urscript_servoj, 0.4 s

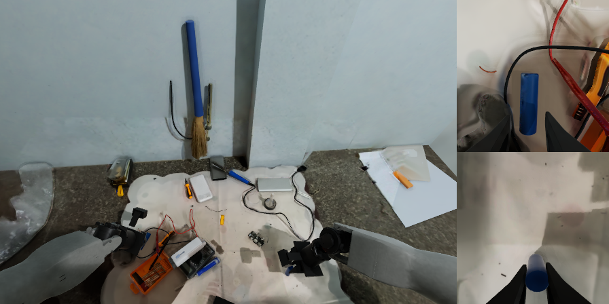R joints -36 -55 79 101 -5 -21 45, 392 -148 54, -7 42 -90, 99 16 0, 18. L joints 17 63 -54 -94 71 39 -12, 486 375 40, 34 -11 -94, -31 -95 0, 31. Torso joints -186. Base. Camera 159 60 850, 69 0 -72, 0 -100 0
servoj([-0.6211, -0.9652, 1.3730, 1.7595, -0.0932, -0.3670, 0.7880]) # right
rq_move(204) # right
servoj([0.2963, 1.1048, -0.9453, -1.6334, 1.2343, 0.6765, -0.2128]) # left
rq_move(168) # left
set_torso([-0.186])
set_base([0.000, 0.000, 0.0000])

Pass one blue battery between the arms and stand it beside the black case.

servoj([-0.6211, -0.9652, 1.3733, 1.7598, -0.0931, -0.3670, 0.7869]) # right
rq_move(242) # right
servoj([0.3535, 1.0930, -1.0282, -1.6008, 1.2211, 0.6700, -0.1895]) # left
rq_move(179) # left
set_base([0.000, 0.000, -0.0003])
